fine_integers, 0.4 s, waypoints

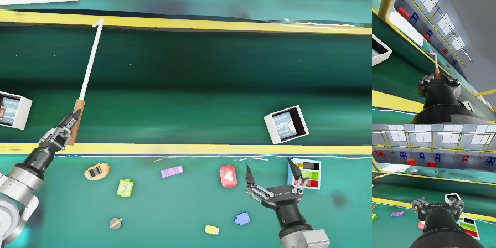R 431 -232 186, 82 9 -57, 14 -99 4, 102. L 554 255 143, 84 -40 -37, 0 -68 74, 20. Camera 430 12 868, 13 -6 -99, 0 -100 6
43134,-23182,18617,-27447,-2198,-14466,10180,55416,25514,14322,20830,4905,11273,1988

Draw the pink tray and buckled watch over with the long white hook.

43134,-23182,18617,-27447,-2198,-14466,10180,65655,23705,13686,19345,6296,9779,0
